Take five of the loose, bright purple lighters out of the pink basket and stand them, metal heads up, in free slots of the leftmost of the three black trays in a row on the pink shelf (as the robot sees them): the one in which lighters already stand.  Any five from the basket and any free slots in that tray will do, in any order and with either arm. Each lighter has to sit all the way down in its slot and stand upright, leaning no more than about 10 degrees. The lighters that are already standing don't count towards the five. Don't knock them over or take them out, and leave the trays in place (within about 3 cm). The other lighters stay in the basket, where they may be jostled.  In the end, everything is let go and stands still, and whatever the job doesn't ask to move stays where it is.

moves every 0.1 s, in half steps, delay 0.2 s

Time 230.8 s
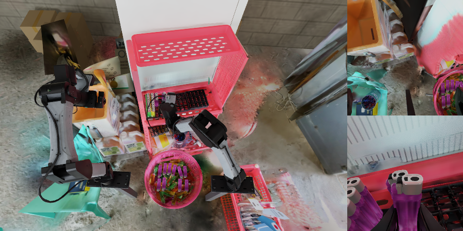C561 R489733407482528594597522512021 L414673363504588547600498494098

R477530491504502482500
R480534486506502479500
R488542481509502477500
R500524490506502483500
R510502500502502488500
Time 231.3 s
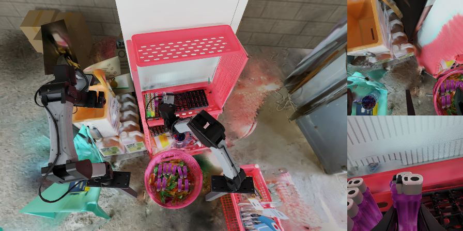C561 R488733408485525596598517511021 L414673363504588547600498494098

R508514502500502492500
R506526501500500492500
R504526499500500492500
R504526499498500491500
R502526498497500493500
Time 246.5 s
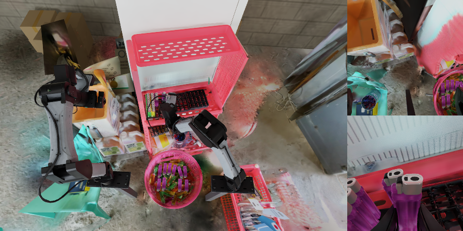C561 R490733407484529594597524509021 L414673363504588547600498494098

R518548493488502487500
R506524493492500490500
R493498493497500495500
R495498495
R501502496497500495500
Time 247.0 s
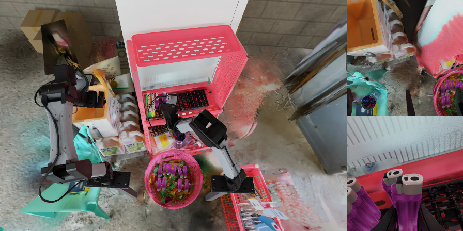C561 R491733407483528594596525510021 L414673363504588547600498494098

R501502496
R503502496
R503502496
R503502496
R501502496
R501502496
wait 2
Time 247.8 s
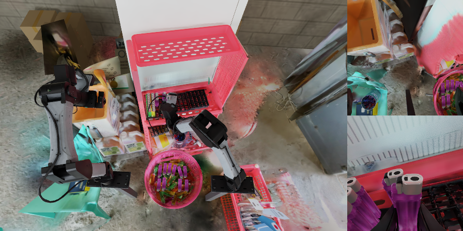C561 R491733407483529594596524509021 L414673363504588547600498494098

hold
hold
hold
hold
R516532501495502495500
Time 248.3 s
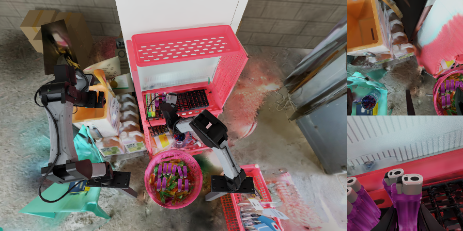C561 R491733407484530594597524509021 L414673363504588547600498494098

R534562503490504490500
R530560504492502490500
R524560503494498491500
R524562505494498489500
R522566504497498487500
R520568502495496485500
R520572500493496482500
R518556500493496484500
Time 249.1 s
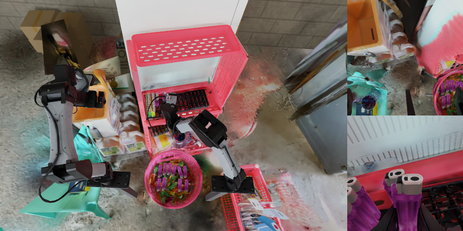C561 R491734407483528594597523510021 L414673363504588547600498494098

R516546501492498488500
R506522501497498493500
R494498501500496498500
R494500501
R496500501
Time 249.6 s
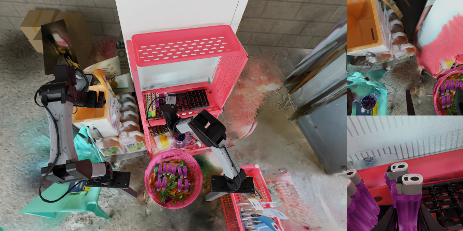C561 R491735407483528594597520512021 L414673363504588547600498494098

hold
hold
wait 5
R496500501
hold
hold
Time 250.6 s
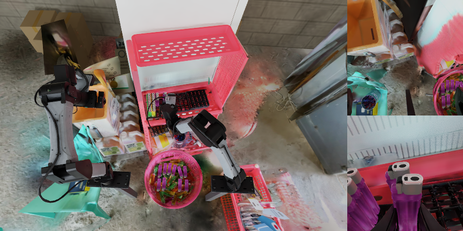C561 R491735407483529594598518512021 L414673363504588547600498494098

R498518500501504494500
R500538500502510488500
R505548497504510482500
R511556488504508478500
R511534488503506484500
R510514490500504488500
R507506495501504494500
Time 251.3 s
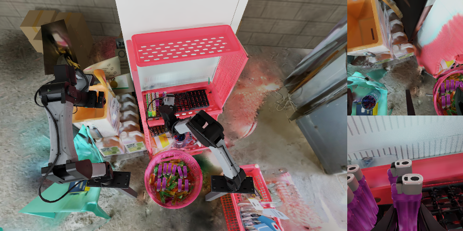C561 R490736408486525596599513511021 L414673363504588547600498494098

R502500498502504498500
R504500499
R504500499
R504500499
R504500499
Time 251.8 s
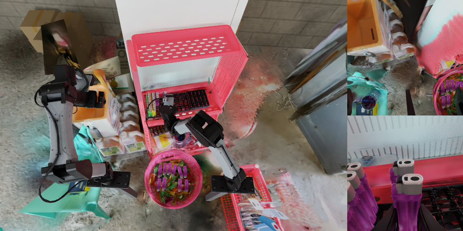C561 R490736408486525596599510512021 L414673363504588547600498494098

R504500499
R504500499
hold
hold
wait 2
R502504500
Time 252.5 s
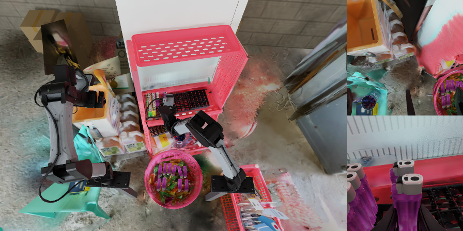C561 R490736407488524596599510510021 L414673363504588547600498494098

R502504500
R500504500
R500504500498500500520
R500502500498498500520
R498502502498498500511
R496504499
